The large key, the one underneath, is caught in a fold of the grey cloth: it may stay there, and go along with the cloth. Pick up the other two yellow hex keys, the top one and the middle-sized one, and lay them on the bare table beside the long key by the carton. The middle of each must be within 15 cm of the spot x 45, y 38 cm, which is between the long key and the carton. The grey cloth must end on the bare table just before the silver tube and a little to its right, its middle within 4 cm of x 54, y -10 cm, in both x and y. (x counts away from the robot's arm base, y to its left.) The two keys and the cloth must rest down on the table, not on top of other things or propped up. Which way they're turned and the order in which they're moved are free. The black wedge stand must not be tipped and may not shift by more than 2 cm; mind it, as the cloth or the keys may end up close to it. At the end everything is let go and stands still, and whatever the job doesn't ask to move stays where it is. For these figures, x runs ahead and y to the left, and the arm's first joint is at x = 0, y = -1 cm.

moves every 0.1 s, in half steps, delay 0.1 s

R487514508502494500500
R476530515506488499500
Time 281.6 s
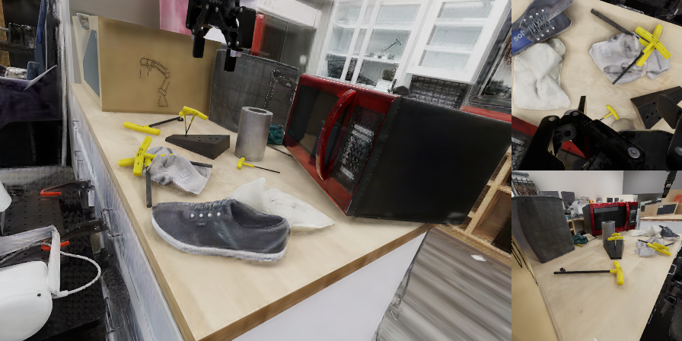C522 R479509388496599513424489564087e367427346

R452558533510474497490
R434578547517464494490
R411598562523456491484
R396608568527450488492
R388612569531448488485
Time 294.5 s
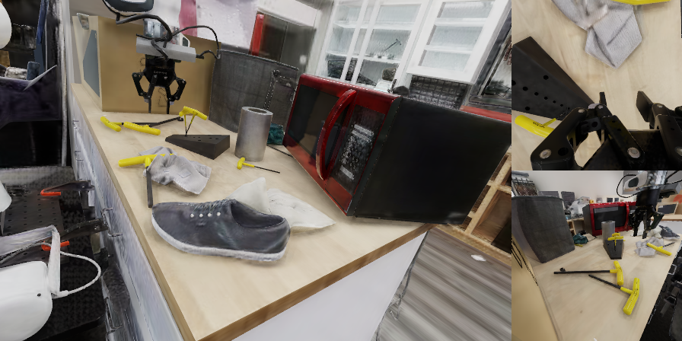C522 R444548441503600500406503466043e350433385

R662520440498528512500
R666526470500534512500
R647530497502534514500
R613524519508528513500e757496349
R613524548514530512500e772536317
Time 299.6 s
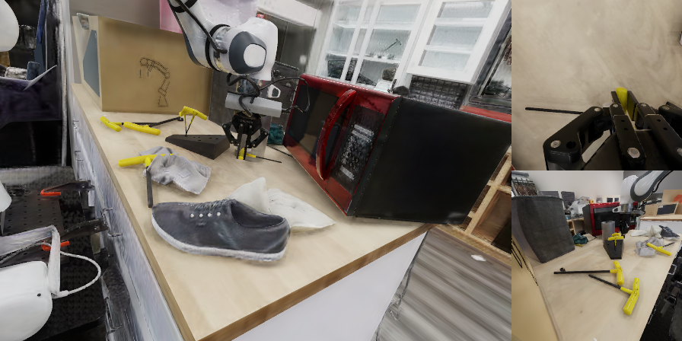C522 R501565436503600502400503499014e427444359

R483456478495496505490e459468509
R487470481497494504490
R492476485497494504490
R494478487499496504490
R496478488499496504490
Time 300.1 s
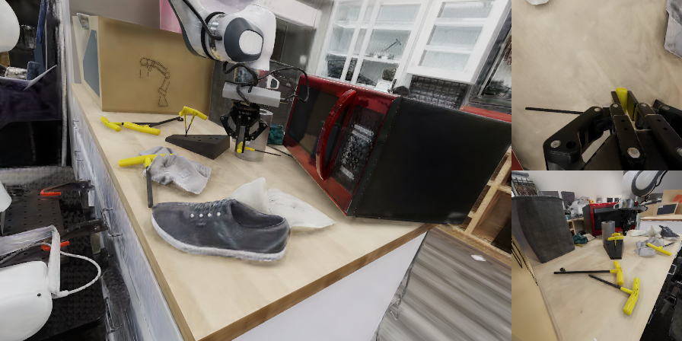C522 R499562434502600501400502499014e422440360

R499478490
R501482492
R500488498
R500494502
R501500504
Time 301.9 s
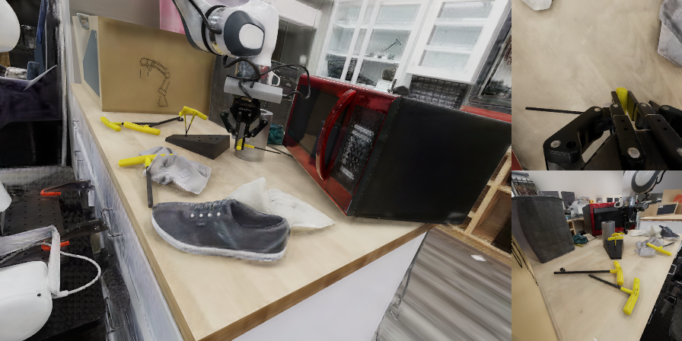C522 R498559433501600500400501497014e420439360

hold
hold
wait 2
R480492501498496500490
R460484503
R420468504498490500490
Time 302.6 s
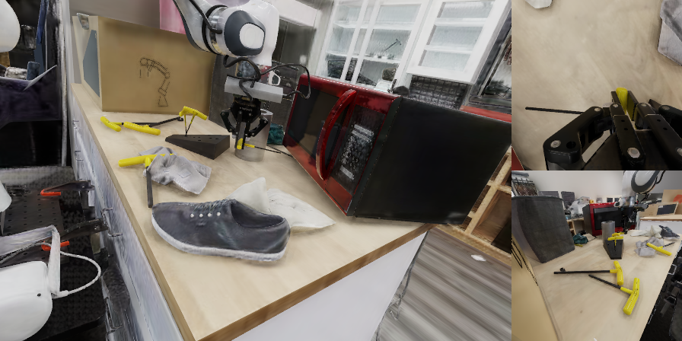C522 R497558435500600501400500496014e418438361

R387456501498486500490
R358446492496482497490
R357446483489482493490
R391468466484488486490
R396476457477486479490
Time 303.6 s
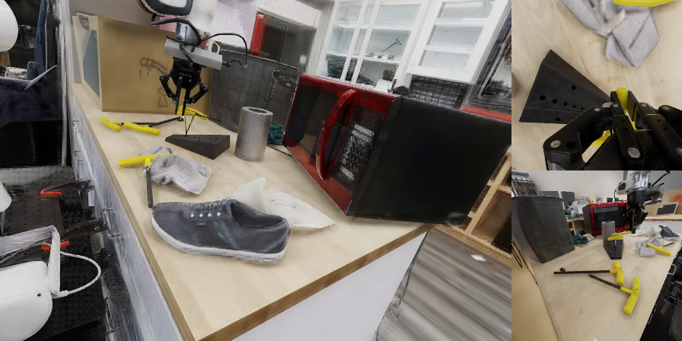C522 R445544449494600501404494472014e364429383

R364480540498476486490e367530469
R368492552499478490490
R373506565499478494490
R379518578499482496490
R389532593501482496490
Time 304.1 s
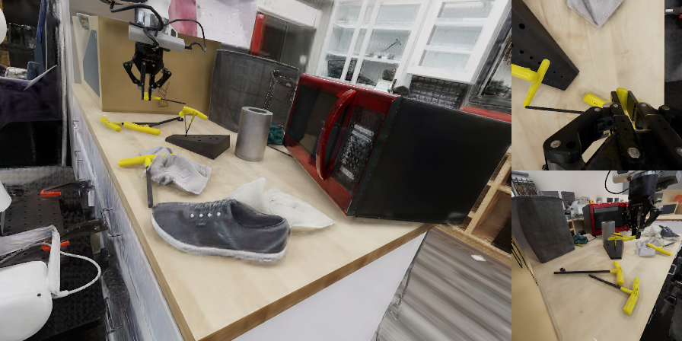C522 R417544462497600498412497453014e347432382

R397538610504482497490e541492521
R408548625506484499490e578486540
R422554627504488501490
R452538599504494503490
R458542598507494505490
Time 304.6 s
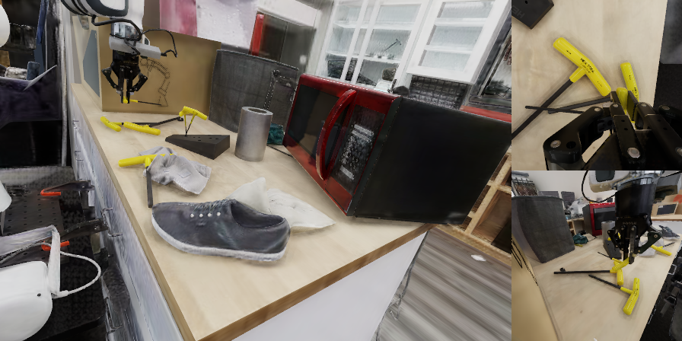C522 R396554480499600496420497441014e349433388

R455550603508492503490
R459566590506494499490
R465578573504496497490
R492578547503500494490
R514576532503500490490
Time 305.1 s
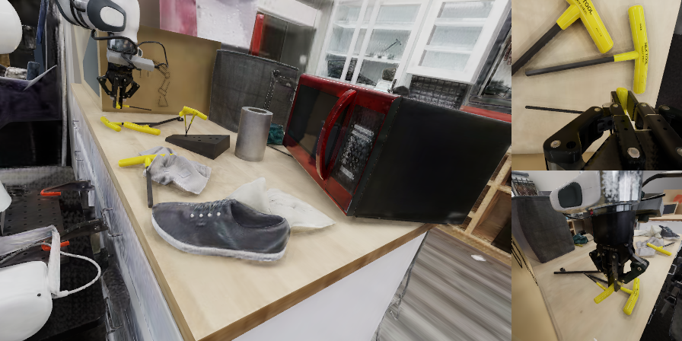C522 R384564493494600497423494437014e352437398

R527560525503502490490
R529546522503502492490
R527532523505502493490
R525524521505502493490
R525516521505502493490
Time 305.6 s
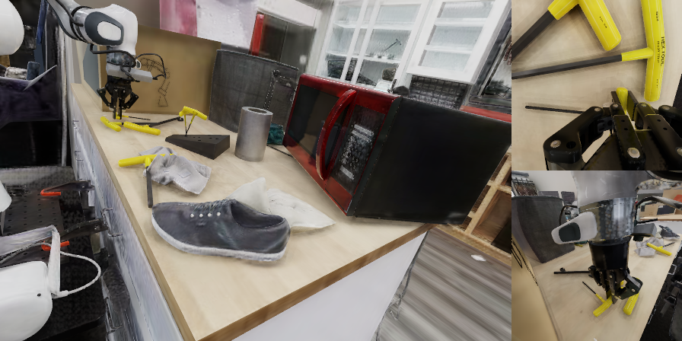C522 R384572494496600496423494437014e348442404

R523512519505502493490
R523508519507502495524
R523508519507502495524
R522508517505502495524
R522508515505502495516
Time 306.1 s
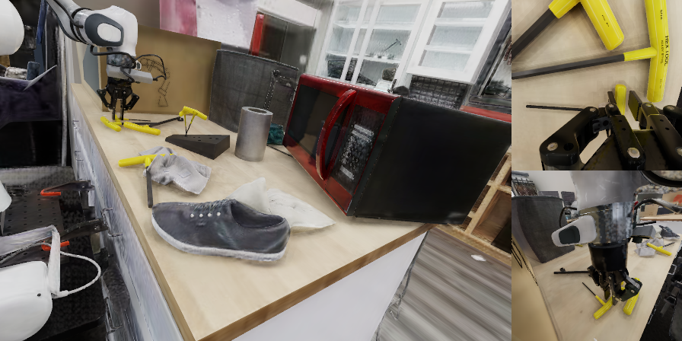C522 R385572494496600497423495437032e348442405

R520508514503500496507
R513506510
R507504507
R501500504
hold
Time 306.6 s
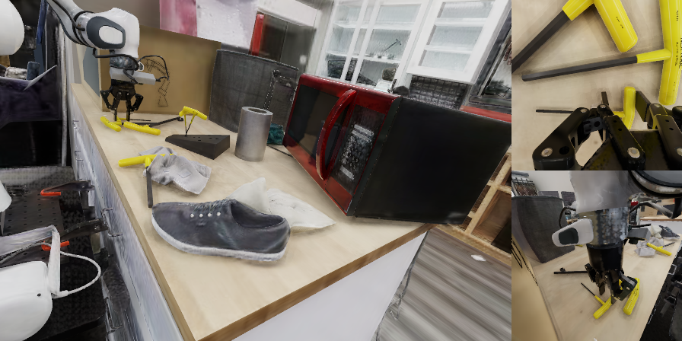C522 R387573496498600498423498437039e347443406

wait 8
R498476498
R498454498
R506410485
R512376470
R538386424496500503507
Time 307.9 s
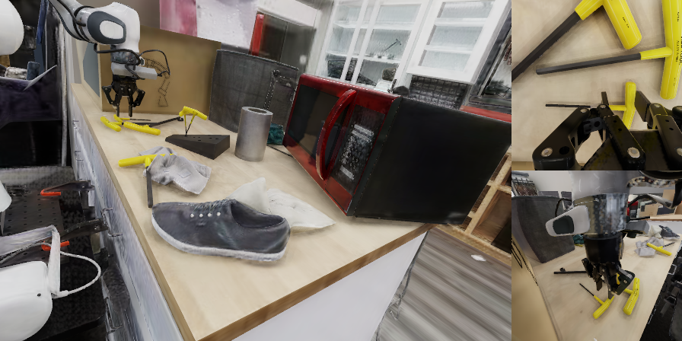C522 R390564498501600500424501435039e349440401

R560412385497500506507
R572460353495500509510
R544498371494500513505e577448411
R545524367494498513500e539468430
R561528365497494504506
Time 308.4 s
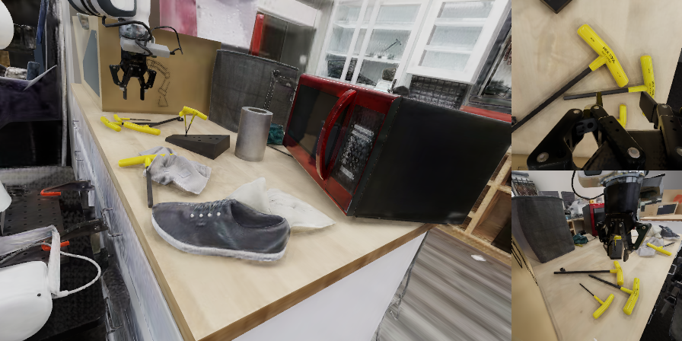C522 R404551480499600501423499436051e357430385

R588520353498492498506
R599514348499492496510
R606508343499492494505
R606506341499492492510
R604506339499492492506e467502464
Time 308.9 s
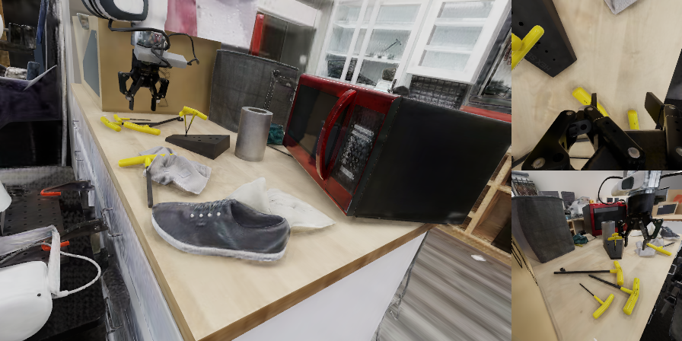C522 R424552455497600501426498432064e357428378

R600506340497492492510e479500466
R598506338497492494505
R598510338495492495511
R598510338495490495506
R599516336494490497510
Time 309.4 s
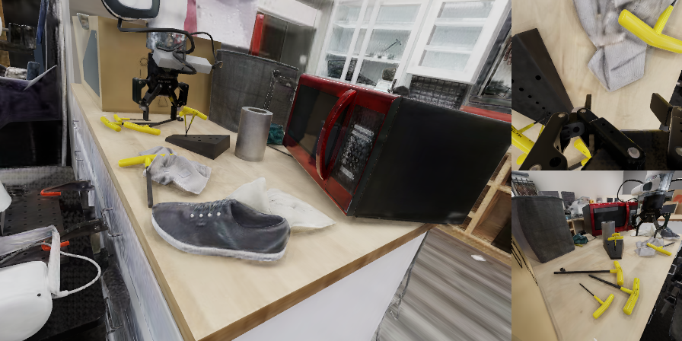C522 R444551432499600503428502431077e357428374

R599522336494492497500
R587534351494492499506
R576546369494492501500e585488485
R552552404495494505500e583490485
R532552433495494507500
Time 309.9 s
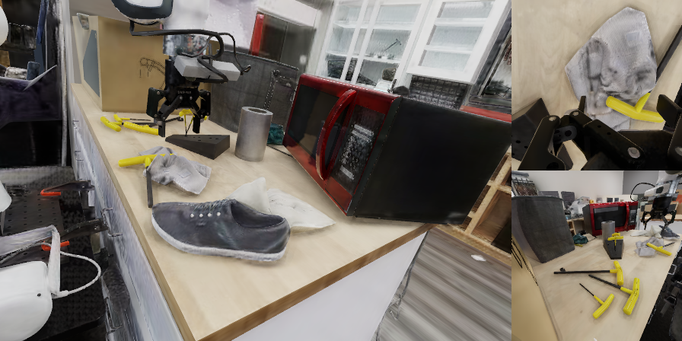C522 R465553403503600503430504428087e365426373

R513542462495496507500
R503530479495496505500
R498520488496496503500
R494516489496496503500
R492514487494496503500
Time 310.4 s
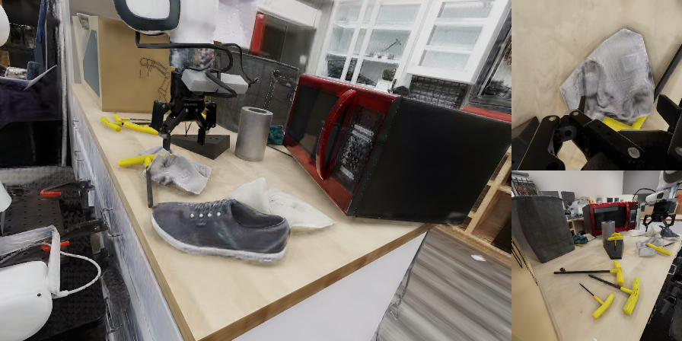C522 R468556400502600503431503428087e371426372

R492516487494496503500
R492514489
R493512491
R495508493
R495504495
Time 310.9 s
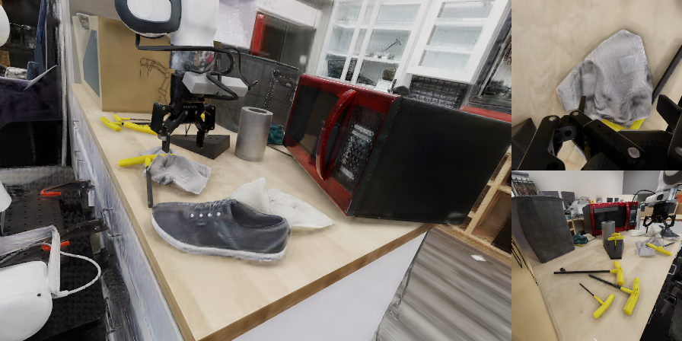C522 R467558399501600501432501426087e373426372

R497502496
hold
hold
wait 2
R497518496
R495538493
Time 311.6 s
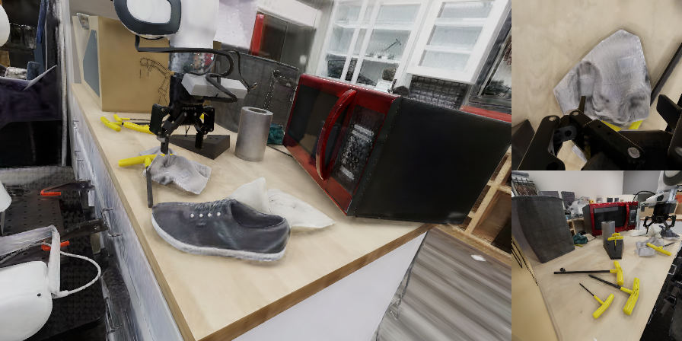C522 R467559398501600500432501427087e374426371

R495552495
R496560499
R499552504
R501544506
R503532508
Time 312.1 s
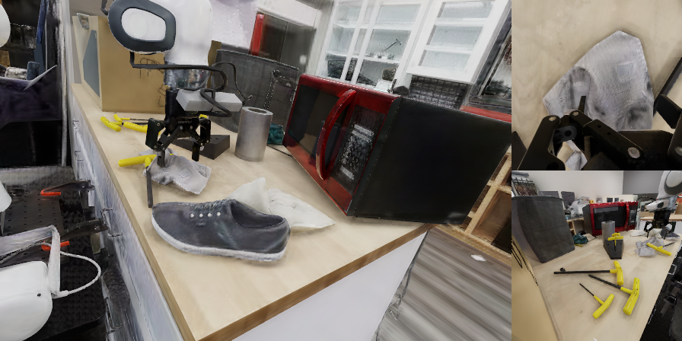C522 R466567397501600500432501427087e379426371

R503524508
R503514508502500502460
R503508508502500502460
R503500508500500502460
R503496508500500500460
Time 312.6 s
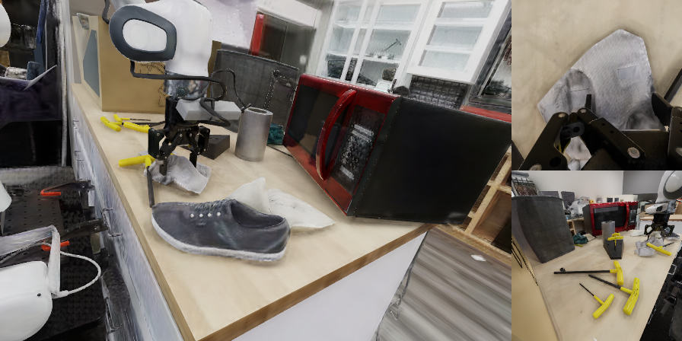C522 R466570397501600500432501427071e383426371

R499494506500500502460
R488500504501500504460
R484504500501500506460
R484500500501500506460
R484498500501500506460
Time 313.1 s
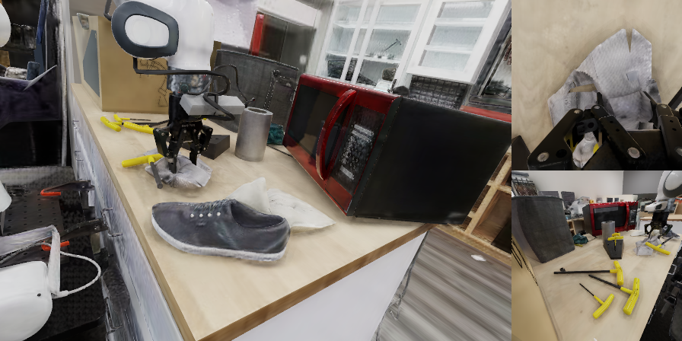C522 R468567398504600500432503427050e381426371

R484496500501500506490
R484496500501500506490
R484496500501500506490
R482496500501500506490
R482496500501500506490
R484496502501500506490
R486498502
R492498503
R497500504
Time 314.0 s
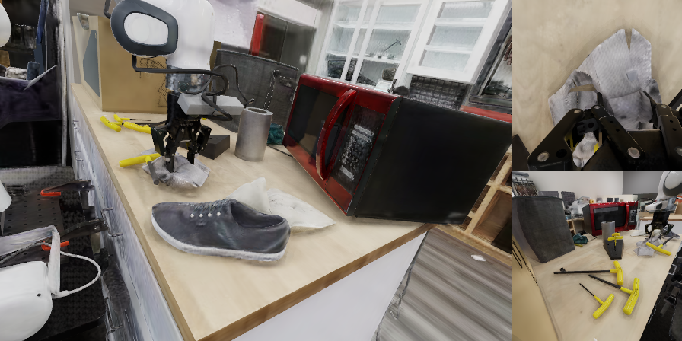C522 R466567397501600500431501428050e381426371

R499500504
R499500504
hold
hold
hold
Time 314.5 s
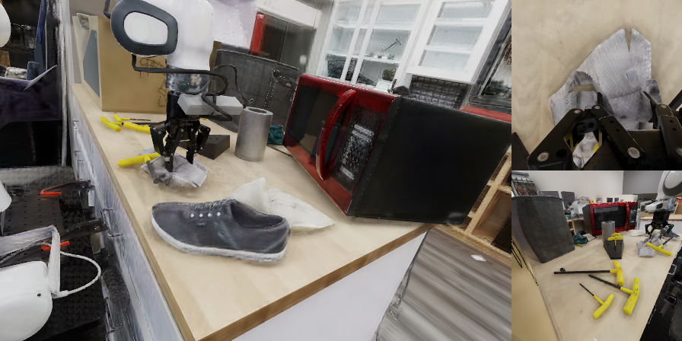C522 R466567398501600501432501427050e380426371

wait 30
R505500495
R511500491
R519500479500506500490
R526500466500512500490
R528500456500528502490
R530502450498542502490
R526502452498554502490
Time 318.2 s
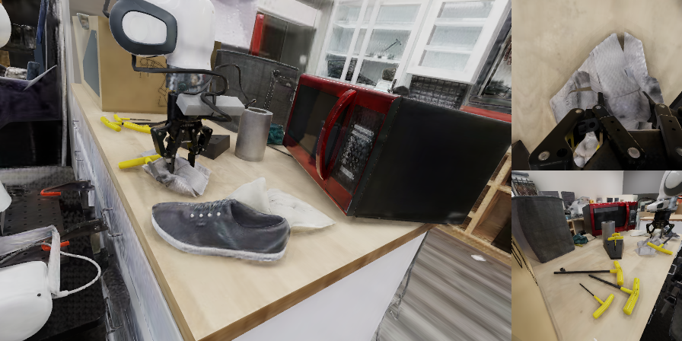C522 R468567394502600501426502432047e380426370

R521502457498560502490
R515504464498562502490
R512504468498564502490
R507502475498566502490
R503502477498568502490
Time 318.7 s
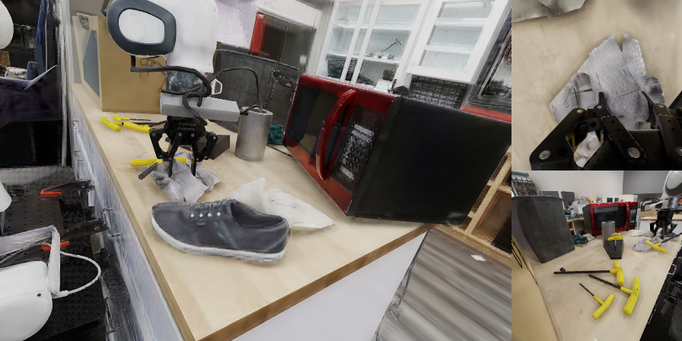C522 R470567387502600501405502468045e381426370

R500504486498570502490
R497504490500572502490
R494504497500572502490
R492504501500572502490
R493504509498572502490
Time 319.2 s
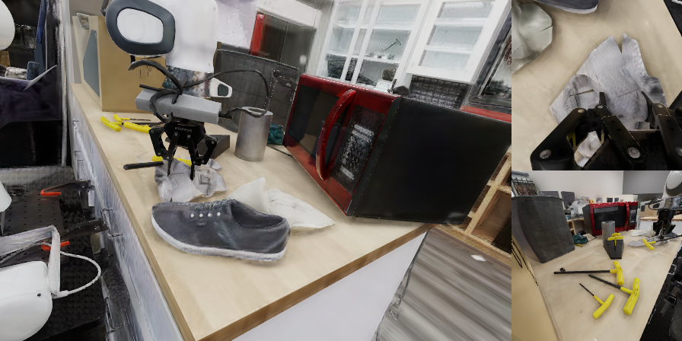C522 R470566386502600500400502507043e381426371

R492504515498572502490
R495504523498572502490
R495504527500572502490
R500504530500564502490
R504504532500556502490e518502498
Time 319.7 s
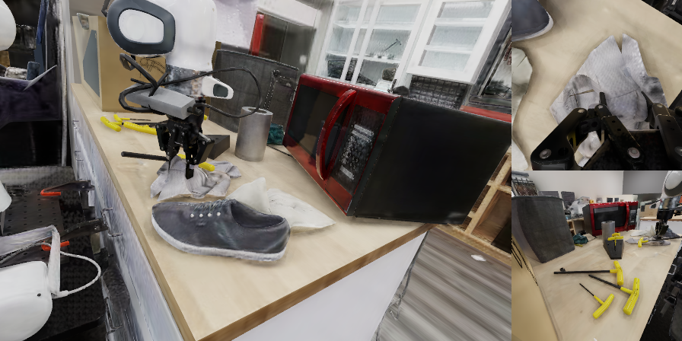C522 R469566390502600499413502550043e380426372

R506504528500542502490
R509504523500532502490
R510504517500518502490
R512504513500510502490
R511504511
